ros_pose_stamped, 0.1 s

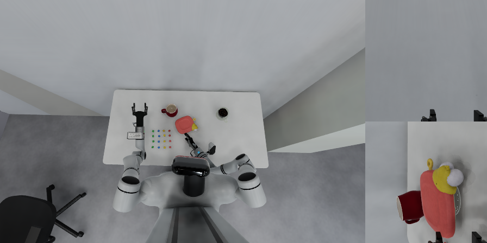R 315 -10 50, 77 49 -41, -43 -8 -90, 48. L 488 288 253, 95 -2 30, 0 -100 -7, 62. Camera 46 22 1264, 30 -1 -95, -3 -100 0
right_pose: {position: {x: 0.3145, y: -0.0095, z: 0.0497}, orientation: {x: -0.699, y: 0.465, z: -0.222, w: 0.496}}
right_gripper: {position: 0.0479}
left_pose: {position: {x: 0.4881, y: 0.2877, z: 0.2528}, orientation: {x: -0.591, y: 0.028, z: -0.806, w: 0.022}}
left_gripper: {position: 0.0620}

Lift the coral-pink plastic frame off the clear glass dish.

right_pose: {position: {x: 0.3299, y: -0.0006, z: 0.0454}, orientation: {x: -0.699, y: 0.464, z: -0.222, w: 0.496}}
right_gripper: {position: 0.0468}
